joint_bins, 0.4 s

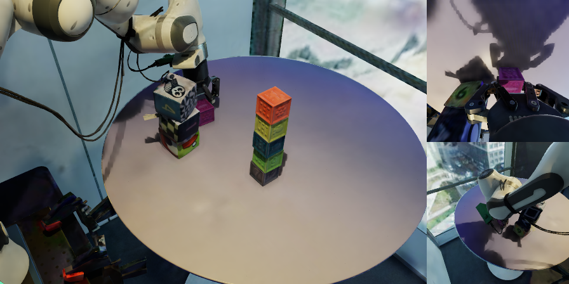R joints 21 49 -2 -86 -15 127 125, 658 180 28, -2 -25 -97, 100 -8 0, 55. Camera 128 -609 807, 42 59 -69, 81 -59 0

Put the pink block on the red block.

126 116 129 131 129 114 122 43
